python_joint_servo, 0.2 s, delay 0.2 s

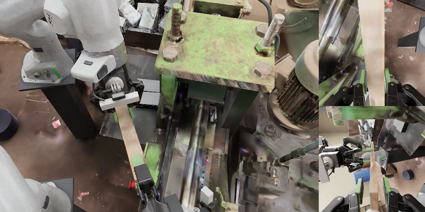R joints 33 -26 -63 -134 32 79 -35, 328 -313 389, -17 92 -35, 6 -35 -94, 40. L joints -56 -14 2 -133 -11 136 33, 299 -150 338, 6 -34 -94, -98 -18 0, 35. Camera 347 -490 974, 7 48 -87, 99 -14 0
right.servo_j([0.568, -0.461, -1.105, -2.331, 0.565, 1.380, -0.611])
right.gripper.move(0.040)
left.servo_j([-0.986, -0.246, 0.039, -2.320, -0.196, 2.371, 0.579])
left.gripper.move(0.035)

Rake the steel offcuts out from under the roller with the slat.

right.servo_j([0.564, -0.458, -1.108, -2.341, 0.575, 1.383, -0.613])
right.gripper.move(0.039)
left.servo_j([-0.986, -0.246, 0.039, -2.319, -0.196, 2.371, 0.581])
left.gripper.move(0.000)
